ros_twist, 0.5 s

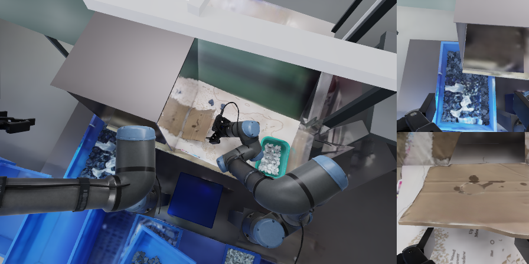R 430 44 76, 7 61 -79, 99 -11 0, 88. L 170 612 606, 47 1 -88, -1 -100 -2, 87. Camera 67 20 1260, 28 7 -96, 24 -97 0

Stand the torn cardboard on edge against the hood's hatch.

right_twist: {linear: {x: 0.014, y: 0.122, z: 0.077}, angular: {x: 0.46, y: -0.04, z: 0.00}}
right_gripper: {position: 0.087}
left_twist: {linear: {x: 0.000, y: 0.000, z: 0.000}, angular: {x: 0.00, y: 0.00, z: 0.00}}
left_gripper: {position: 0.088}
